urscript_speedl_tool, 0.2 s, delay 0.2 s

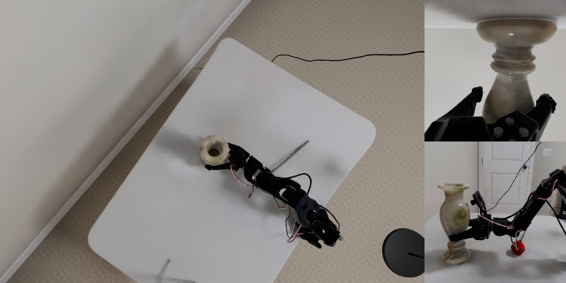R 10 890 133, -77 3 63, -63 1 -77, 69. Camera 975, 0 99 17, 100 0 0

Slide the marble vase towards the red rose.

speedl(in_tool([0.001, 0.013, -0.002, 0.00, 0.00, 0.00]), a=5)
rq_move(204)
